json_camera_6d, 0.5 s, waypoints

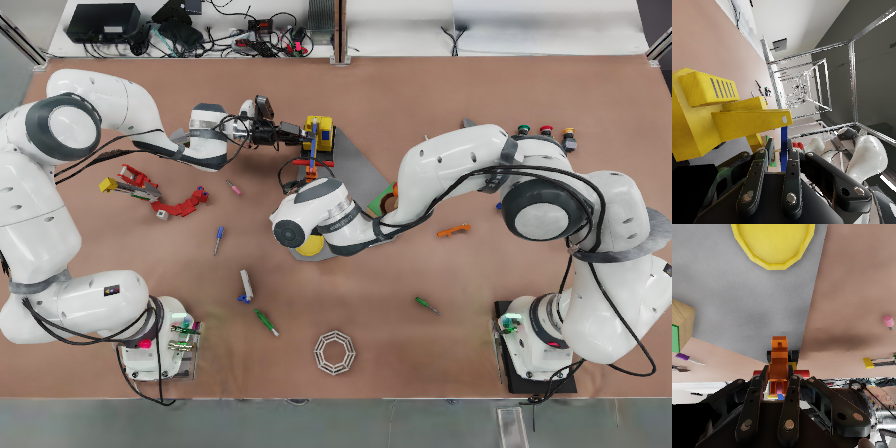R -75 -127 1034, 7 -42 91, -100 -8 4, 30. L -75 -260 1048, 100 8 -1, 0 -13 -99, 22. Camera 1058, 0 -34 -94
{"right": {"position": [-0.075, -0.127, 1.034], "rotation": [-0.052, 0.905, 0.423, -0.996, -0.075, 0.039], "gripper": 0.030}, "left": {"position": [-0.075, -0.260, 1.048], "rotation": [0.079, -0.989, 0.127, 0.005, -0.127, -0.992], "gripper": 0.022}}

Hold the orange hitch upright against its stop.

{"right": {"position": [-0.075, -0.128, 1.037], "rotation": [-0.050, 0.901, 0.431, -0.997, -0.072, 0.034], "gripper": 0.000}, "left": {"position": [-0.074, -0.269, 1.045], "rotation": [0.066, -0.991, 0.119, -0.003, -0.119, -0.993], "gripper": 0.022}}
